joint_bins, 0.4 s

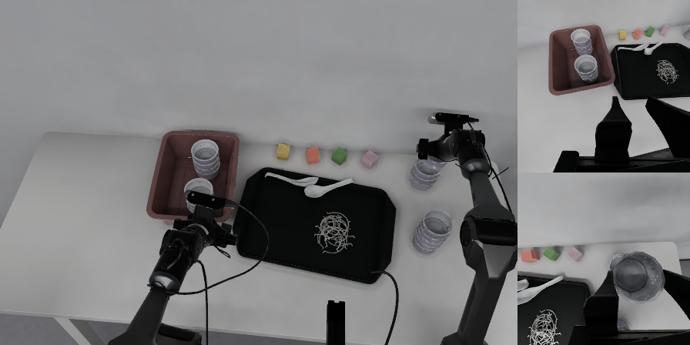R joints -2 119 -104 -1 48 1, 540 -319 162, 52 -2 -86, -4 -100 0, 77. L joints -9 54 -37 -5 36 7, 256 243 207, 64 -16 -75, -24 -97 0, 49. Camera -322 98 1237, 58 4 -81, 7 -100 0

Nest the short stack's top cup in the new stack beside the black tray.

130 80 191 127 105 130 168 128 128 128 128 128 128 129
